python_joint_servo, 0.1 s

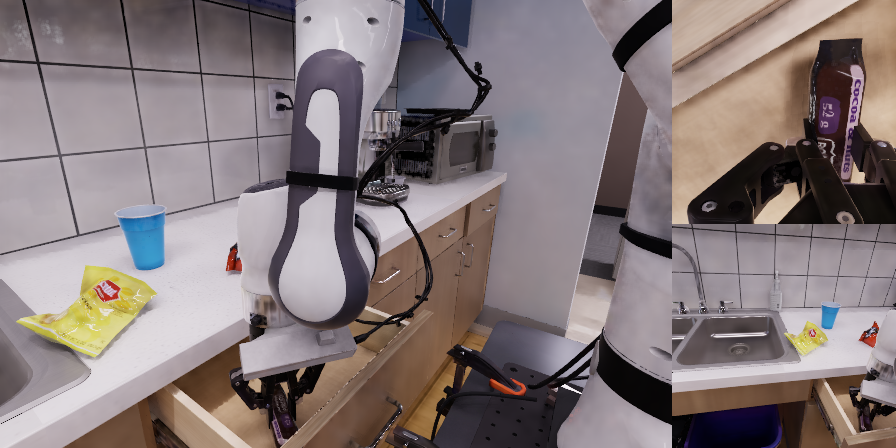R joints 4 32 3 -147 -15 178 52, 405 83 71, -1 2 -100, 53 85 1, 29. Camera 87 394 508, 55 -78 -31, -82 -58 0
arm.servo_j([0.075, 0.562, 0.054, -2.558, -0.257, 3.112, 0.915])
arm.gripper.move(0.029)

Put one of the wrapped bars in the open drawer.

arm.servo_j([0.135, 0.626, 0.007, -2.503, -0.253, 3.133, 0.936])
arm.gripper.move(0.000)
